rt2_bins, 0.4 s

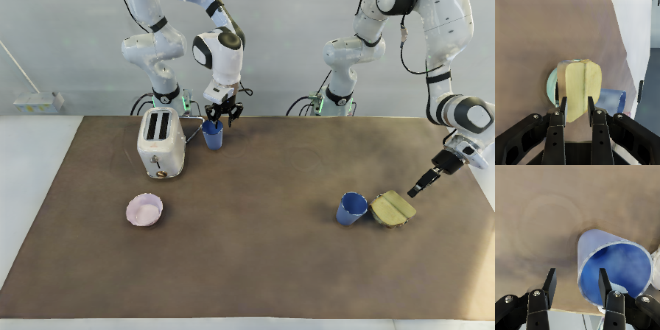R 305 -123 108, 2 -11 -99, 26 -96 11, 48. L 596 508 100, 46 -65 -60, 33 -51 80, 30. Camera 1047 -36 891, -58 1 -82, 0 100 1

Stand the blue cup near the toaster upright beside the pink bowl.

0 129 127 121 128 128 128 116 114 149 160 141 137 129 167
